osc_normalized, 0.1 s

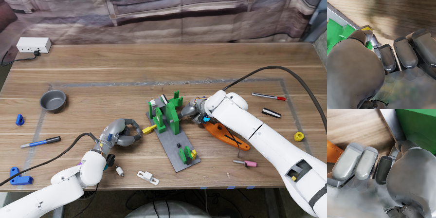R 585 -42 19, -17 67 -72, -63 49 60, 0, tips -33 -159 228, -35 -165 229, -14 -141 137, 7 -140 130, 21 -146 122. L 519 102 25, 15 -69 -71, 93 33 -13, 0, tips -50 167 211, -53 172 213, -25 149 131, -6 151 126, 10 156 118. Camera 37 28 877, 57 -1 -82, -3 -100 0

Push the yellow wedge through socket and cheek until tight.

[-0.004, 0.010, 0.001, 0.000, 0.000, 0.000, 1.00, 0.000, 0.000, 0.000, 0.000, 0.000, 0.000, 0.000, 0.000, 0.000, 0.000, 0.000, 0.000, 0.000, 0.000, 0.000, 0.005, -0.013, -0.004, 0.000, 0.000, 0.000, 1.00, 0.000, 0.000, 0.000, 0.000, 0.000, 0.000, 0.000, 0.000, 0.000, 0.000, 0.000, 0.000, 0.000, 0.000, 0.000]
